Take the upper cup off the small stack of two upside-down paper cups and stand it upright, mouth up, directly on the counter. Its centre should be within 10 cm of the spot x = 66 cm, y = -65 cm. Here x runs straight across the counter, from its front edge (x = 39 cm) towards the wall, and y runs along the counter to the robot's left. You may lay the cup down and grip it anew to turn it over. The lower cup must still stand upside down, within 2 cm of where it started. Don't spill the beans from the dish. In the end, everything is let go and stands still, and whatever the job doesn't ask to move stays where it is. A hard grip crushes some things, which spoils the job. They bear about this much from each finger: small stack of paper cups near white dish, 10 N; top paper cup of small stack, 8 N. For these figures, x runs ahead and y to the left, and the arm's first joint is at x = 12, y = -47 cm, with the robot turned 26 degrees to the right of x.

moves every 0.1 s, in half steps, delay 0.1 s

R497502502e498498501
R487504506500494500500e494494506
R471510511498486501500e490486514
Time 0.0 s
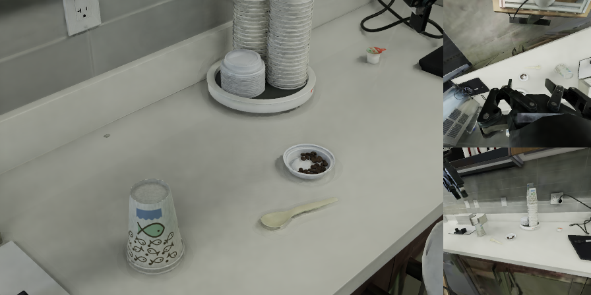C535 R565579423500597524407509463084e585532291

R451516519497476502500e481474523
R431524529495466503500e473464536
R416532536495458503500e464454548
R404540543493450504500e455446561
R395550546493446504500e447442570
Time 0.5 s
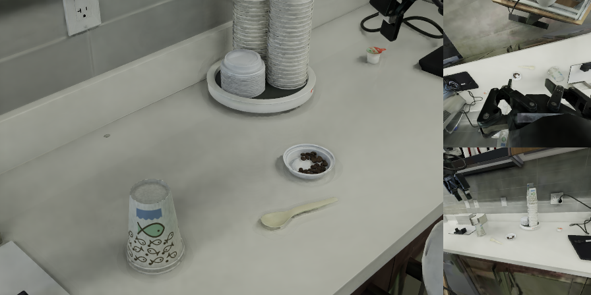C535 R553583426494598521417506445084e582528296

R387558549493442507500e442440581
R381564550494438509500e439440592
R373572550493436511500e438442602
R368576549495434515500e438444609
R364582547497434518500e441448617
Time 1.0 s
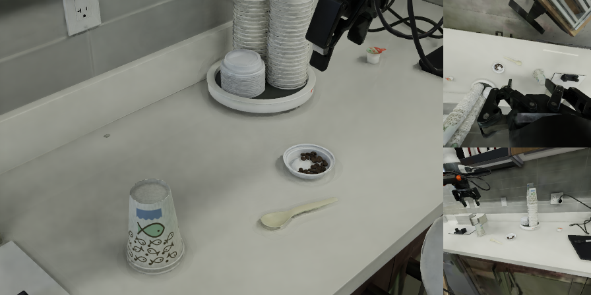C535 R530596432481598512443499418084e574519309

R364588542498434523500e442454623
R363592538499436524500e447462627
R366594531501440528500e451468629
R368594526502444529500e455476632
R372592518505448530500e460482629
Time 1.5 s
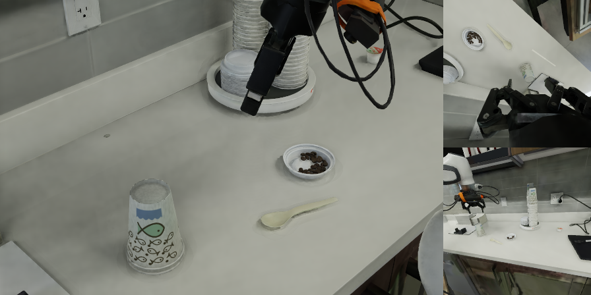C535 R505614434465594500480492402084e565513328

R380590511505452530500e465490625
R387584507507456531500e470496622
R395578502507462531500e476502616
R404570501506468529500e480506609
R414562497507472526500e482508600
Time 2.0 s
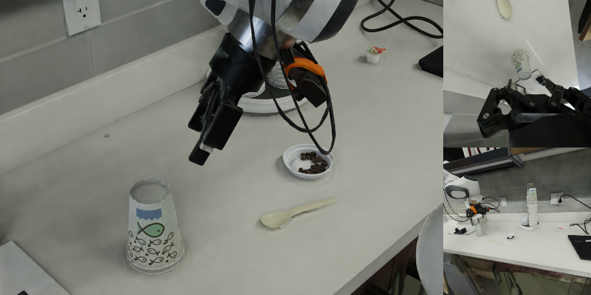C535 R486631431451586490508493401084e560512347

R423554498509476525500e485512589
R432544497508482524500e489512577
R443536500507486519500e491512565
R453526501507490515500e494510551
R463514504506492510500e494508536
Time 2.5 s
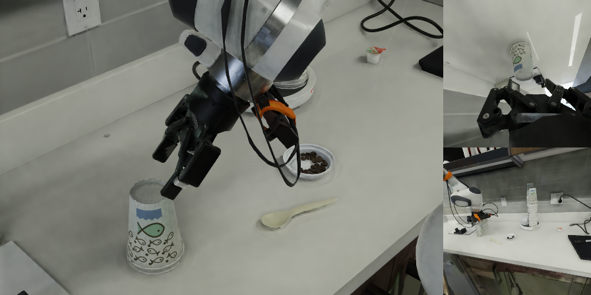C535 R476641428442580485521497402084e558513359

R472504508505496508500e498506523
R480498510506498506500
R483494511505500504500
R487494510
R487494510
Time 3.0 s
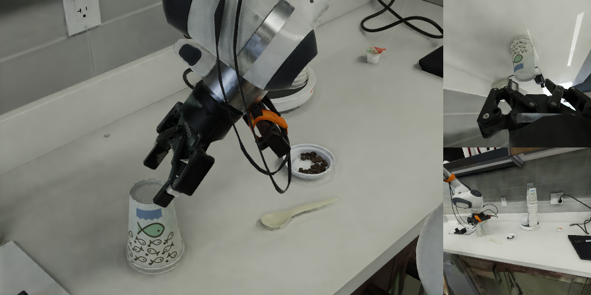C535 R474642428441579485523499403084e558514362

R491496508
R494498506
R498500504
hold
hold
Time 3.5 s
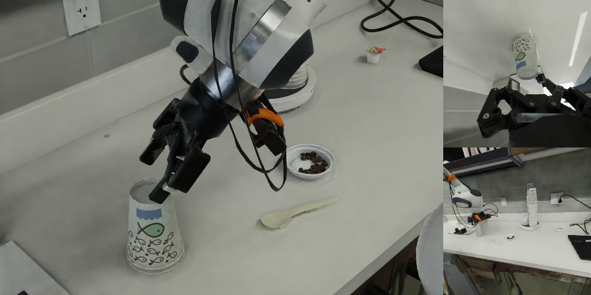C535 R472641429440579486522500403084e557514362

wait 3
R498504501
R494510501
R492512503
R489516502
R489518502
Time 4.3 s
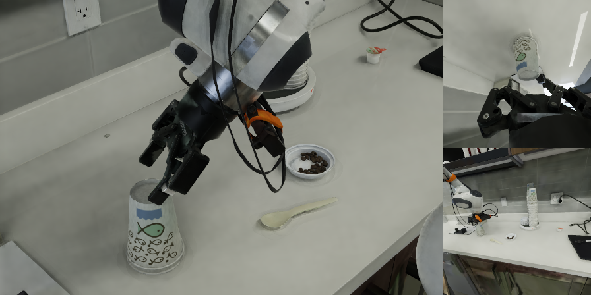C535 R472642429440579487522500403084e557514364

R491516501
R493518500
R494518501
R496518500
R496518500500498500479
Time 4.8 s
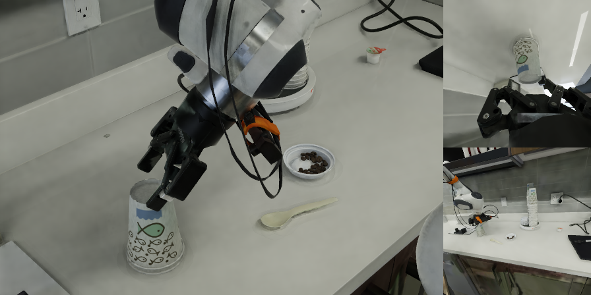C535 R471646430440579486522500403084e557515367

R494518499500498500479
R494518499500498500481
R496520498500500500490
R496520498
R496520498
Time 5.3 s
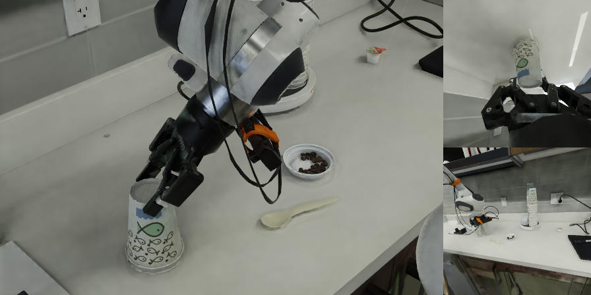C535 R471649430440579486523500403063e557516371

R496520498
R494520499
R494520499
R494520499
R496524498
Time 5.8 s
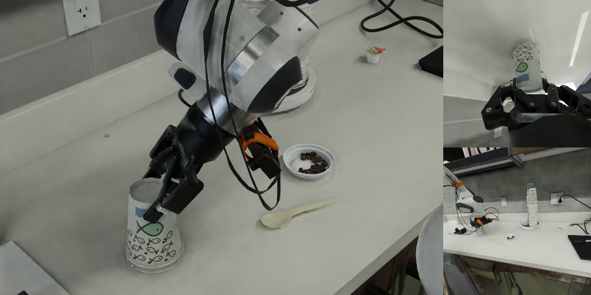C535 R471651430439578486522500403063e556517373

R498528497
R500534496
R500500500500500500500
R500500500
hold
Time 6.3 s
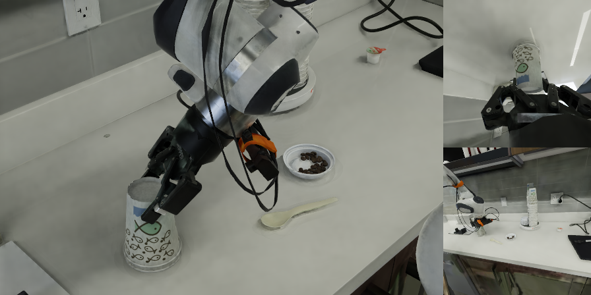C535 R470652430439578487522501403063e556517372

hold
R503492493
R504484488
R505462485
R507440481
R507406481
R510380482
R516368481
R525366480499500494500
R531388481499500494500
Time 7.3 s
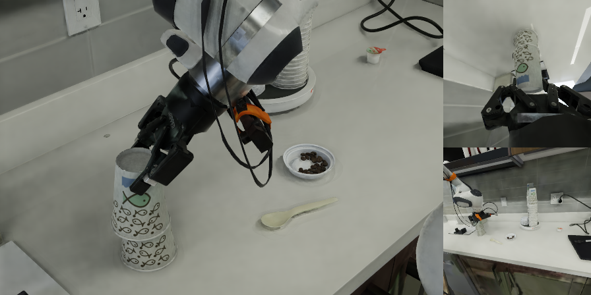C535 R467634430436576487523502403063e557514361

R533412482497502492500
R533448482497502492500
R533476482495500492500
R532494483495500492500
R530502484495500492500
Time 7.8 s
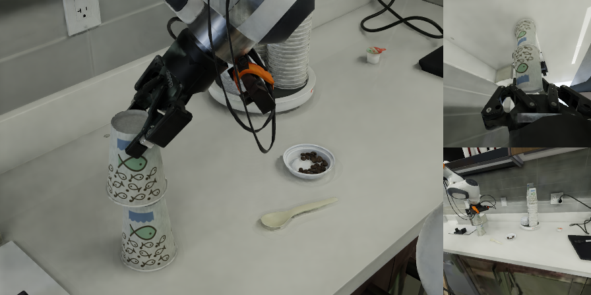C535 R467623430436576488522504403063e558512350

R528502485495500492500
R527500486495500492500
R523498488496500493500
R516496492
R508496495
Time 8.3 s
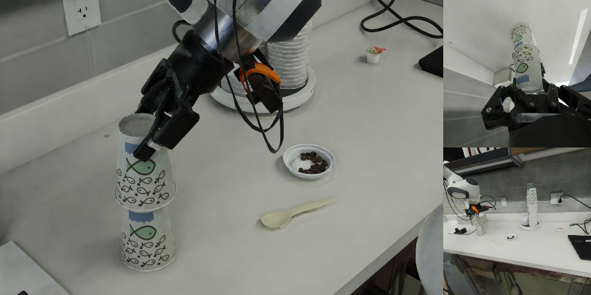C535 R471623428439578486523501403063e559512348

R502498496
hold
hold
hold
R497502502
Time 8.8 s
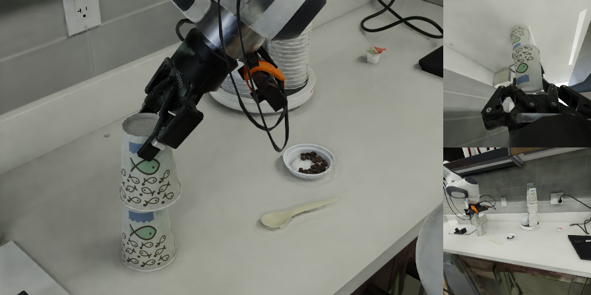C535 R471623428439578486522500403063e559512347

R497502502
R497502502
R497502502
R497502502
R497502502
R497502502
R497502502
R497502502
R497502502
R497500502
R497500502
R497498502
R497498502
R507490531505498490500
R519484557510498475500
R522482566511500472500
R525482579511502468500
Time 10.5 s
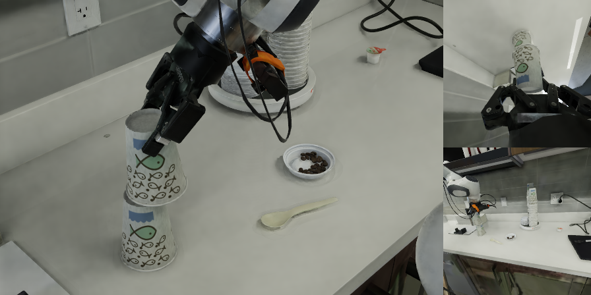C535 R474621433447584488525502403063e559512349

R527488585513500464500
R520494570510502470500
R519502576511502468500
R522510581512500462500
R516510563508502471500
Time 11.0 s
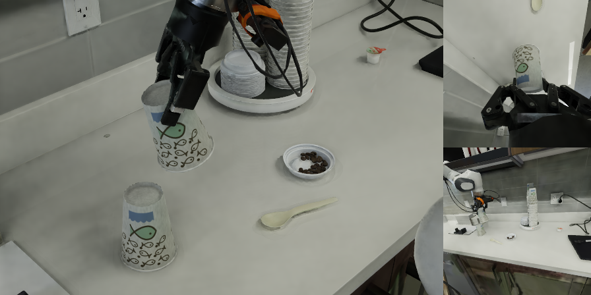C535 R480620446468595495528504404063e558512356

R513520567510502470500
R518530571509500466500
R513526555508500471500
R510534557507500470500
R514542560508500464500
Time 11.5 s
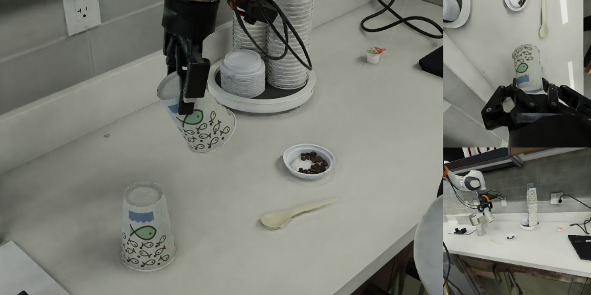C535 R485625458488599503531507405063e558515368

R510534546505502471500
R506540548508502467500
R512546554510500463500
R517554562514500454500
R516564563514500451500
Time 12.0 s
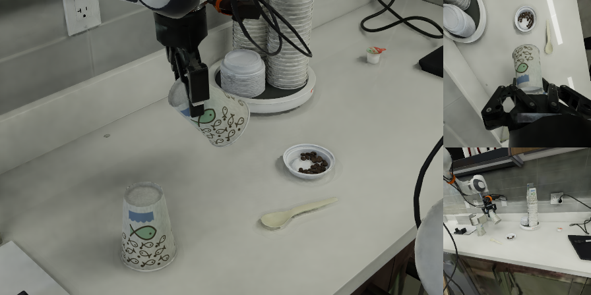C535 R489632468512599512534507406063e556521381

R514570560514500451500
R511574559516500450500
R510574555516500450500
R508574551518500449500
R505574546518500449500
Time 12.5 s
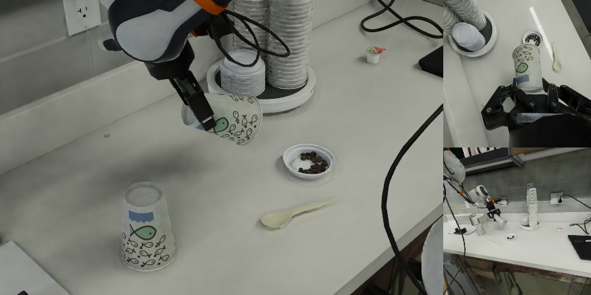C535 R494646478542588522539504408063e547532394

R505572542519500448500
R501570535519498448500
R499564529519498451500
R495548519515500463500
R493538516513500468500
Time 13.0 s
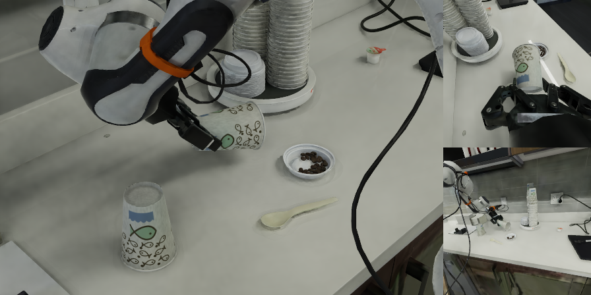C535 R496660484567567532543501410063e532549401

R494528513513502471500
R497522511514502473500
R494520506511500477500
R493518504510500482500
R494514501508502486500
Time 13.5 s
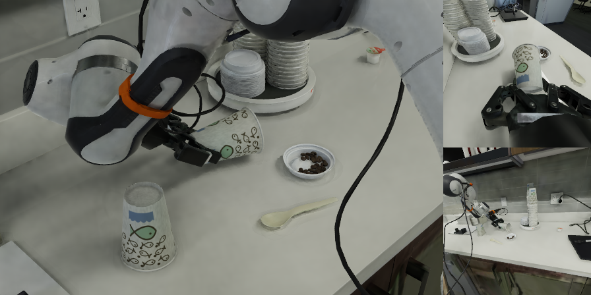C535 R496665485575556536544499410063e525558403

R497510502507502489500
R497510502506502491500
R496508500506502491500
R496504500506502494500
R494500499504502495500
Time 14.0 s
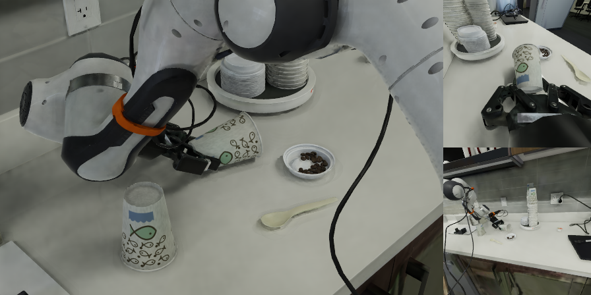C535 R496669485577552537544499410063e522563403

R496494498
R496492498
R498492497
R498492497
R497494495
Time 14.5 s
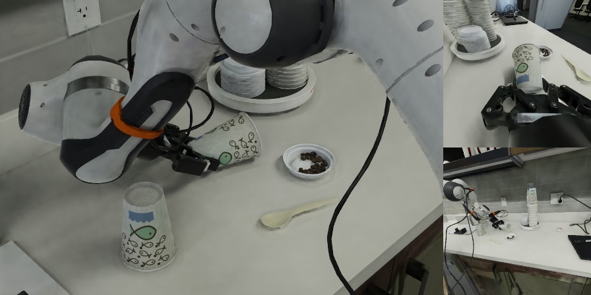C535 R496668486578551537543499410063e521564403

R497498495
R500500496
hold
hold
hold
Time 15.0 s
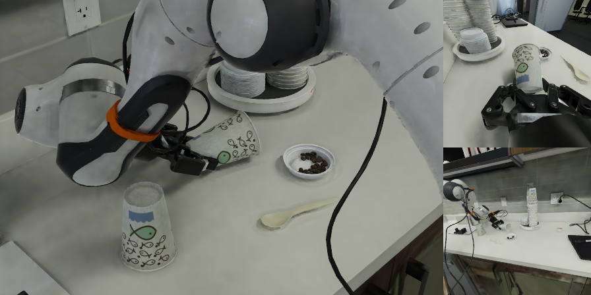C535 R496668485578550538543500410063e520564402

hold
hold
hold
R501502497498500501521
R499500498498500501521
R499496498492500514519
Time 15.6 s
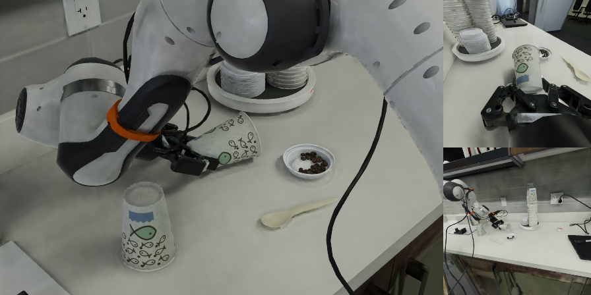C535 R496668485578550537543500410074e521563403

R499492498486500527510
R500486500480498540500
R504476500476496548500
R510468494474496549500
R510466486474494549500
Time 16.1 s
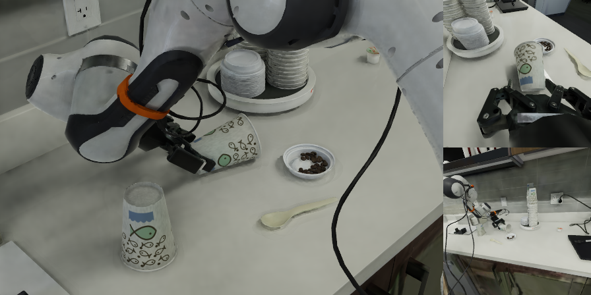C535 R494668487567568530540501408084e528557404

R510468482474492549500
R508474479476490548500
R509476476476490548500
R509478476477490547500
R509480476477492547500
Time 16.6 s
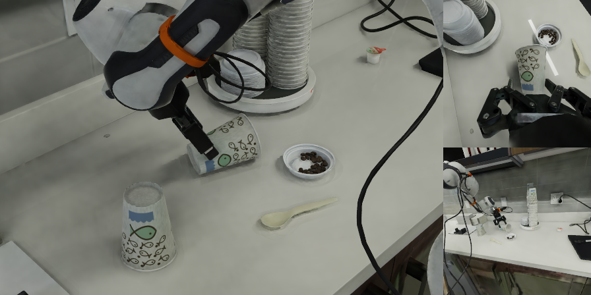C535 R494665488542589518540500408084e543546406

R510480478477492547500
R508482479478490549500
R506482480480490548500
R506484480480490548500
R506484480480490548500
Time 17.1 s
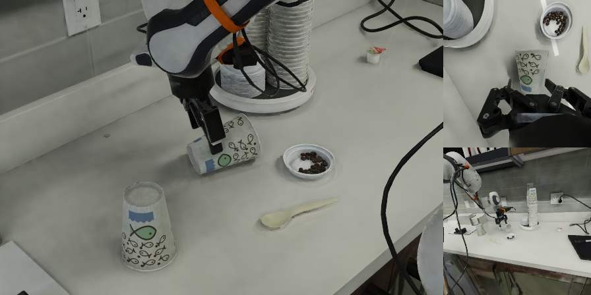C535 R495664488513599504539499408084e556541407

R505486481482490547500
R506486482483492548500
R502488485483492548500
R499492487483492548500
R495498489490492537500
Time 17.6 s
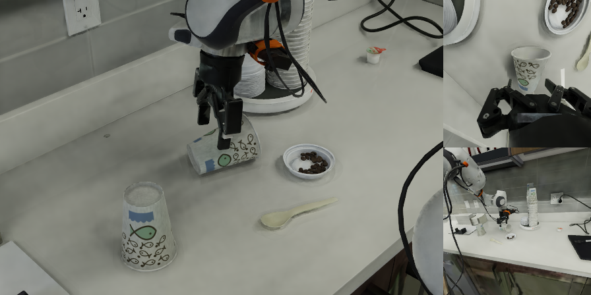C535 R497661486484598490540497408084e568541408

R492500491496492524500
R486502490501492513500
R484498489503492508500
R486496490503492505500
R492494491505492504500
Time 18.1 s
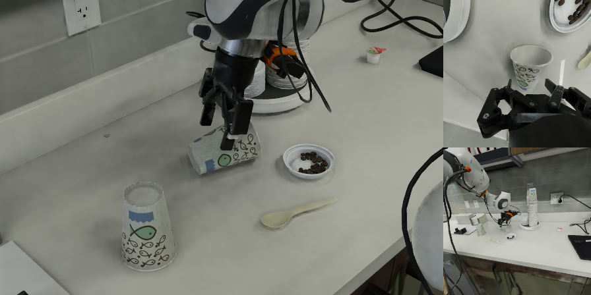C535 R496662486475596487541498409084e574543410

R496496493504494502500
R503498493
R507498496
R508496497
R506496499
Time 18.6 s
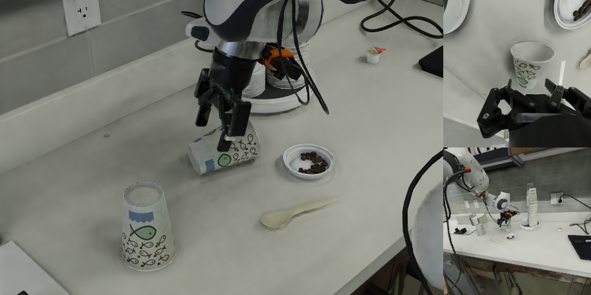C535 R495662485474596487543500410084e574543409

R504496500
R502496499
R502496499
hold
hold
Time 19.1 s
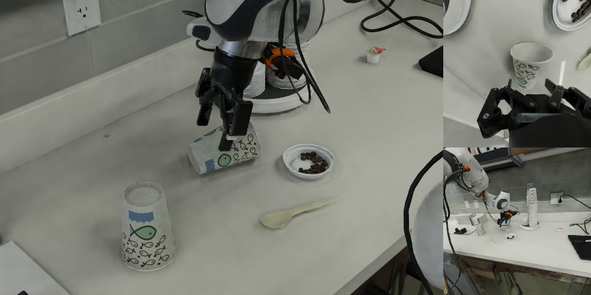C535 R496661485474596488543500410084e574542409

hold
hold
hold
R498506504500502500482
R495510508500504500482
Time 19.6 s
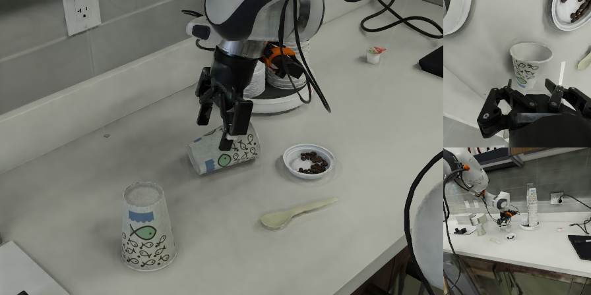C535 R496661485475596488543500410082e574542409

R494512509502504499484
R496516509502504499493
R495522508
R497524507
R498526508
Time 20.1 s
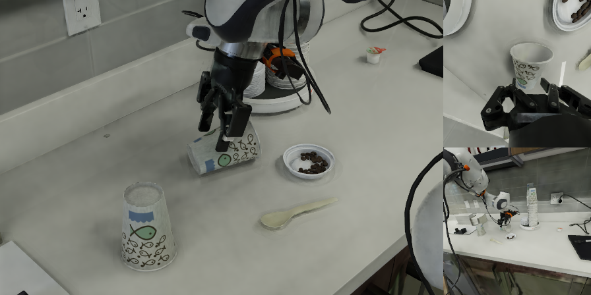C535 R496662485475596488543500410066e574542409

R496528509
R496530509
R495532510
R495534510
R495534510
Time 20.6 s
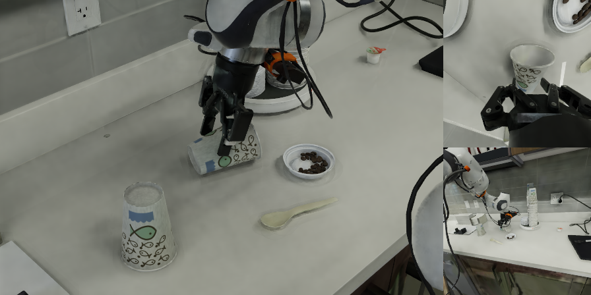C535 R497664485475596488543500409066e574542409

R495536510
R496542509
R496546509
R498550508
R498554508
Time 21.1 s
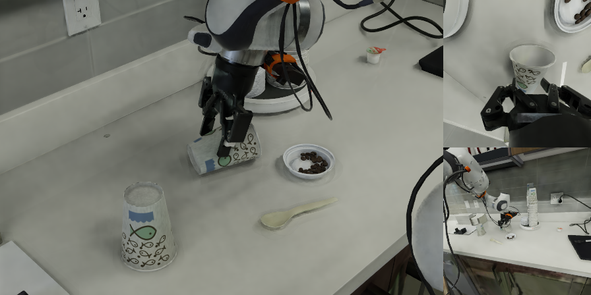C535 R496665486475596489542501409066e573542409

R500500500500500500500
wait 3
R500488500
R500476500
R502466499505500490500
R502460499508500479500
R504464495513500464500
R507472496520500452500
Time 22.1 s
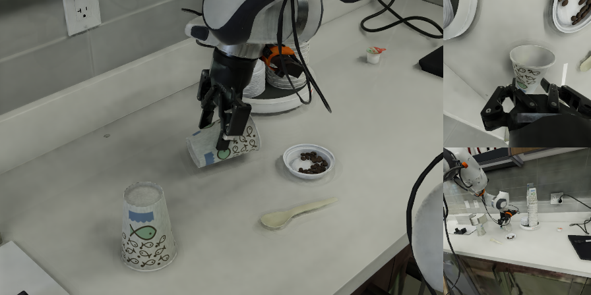C535 R496660486480598492543502410066e571540407

R508482497515502460500
R509488499509502473500
R517496504505502485500
R524504509503502489500
R523508507502502492500
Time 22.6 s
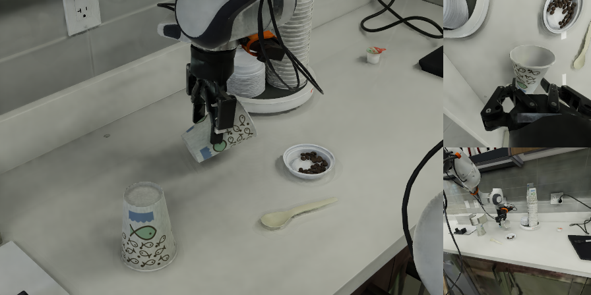C535 R495657485493600499543502410066e564536403

R517508504502502492500
R507506500500502493500
hold
hold
R497498502
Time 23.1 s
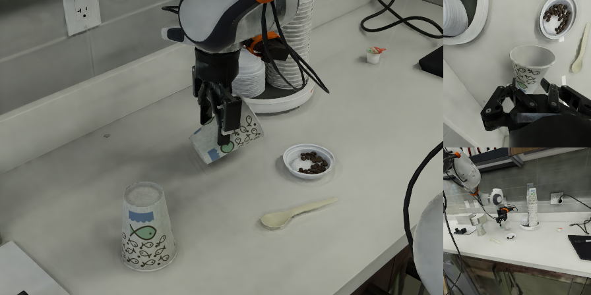C535 R497658485497600499542500409066e563536403

R499498506
R500498507
R500498507
R498500504
hold
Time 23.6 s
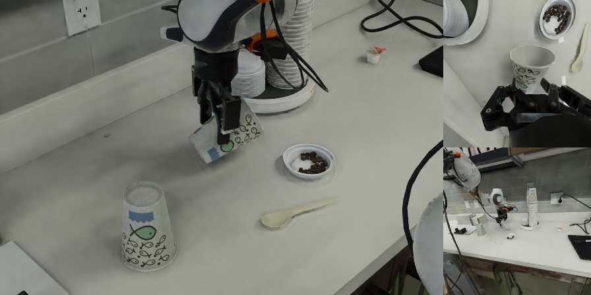C535 R497658486498600499542500409066e563536403

hold
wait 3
R507500500506498487500
R513498499514498473500
R516496499520500460500
R517490497523502453500
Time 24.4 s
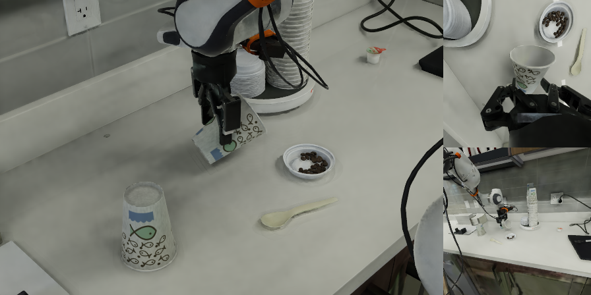C535 R499659486508600504543500410066e559536403

R518484496524502452500
R524482497524502452500
R527486498524502452500
R528492499524502452500
R523498500524500452500
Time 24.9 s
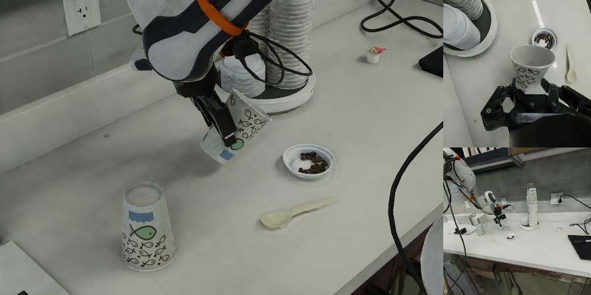C535 R502657486539590518543499410066e548537400

R519506500524500452500
R513518502523500453500
R511526503522502451500
R509532504522502451500
R508536505522502451500
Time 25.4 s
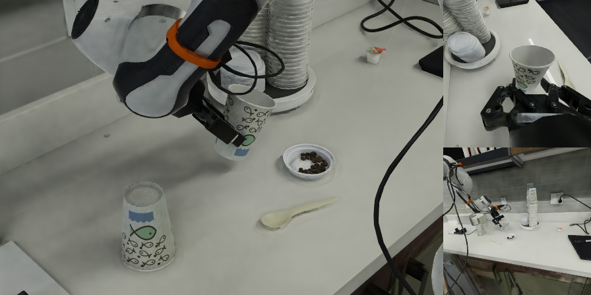C535 R506656485565569531543500410066e536542399

R503538505520500457500
R503538505518500461500
R501536506513502471500
R501534506508502479500
R500534504504502488500
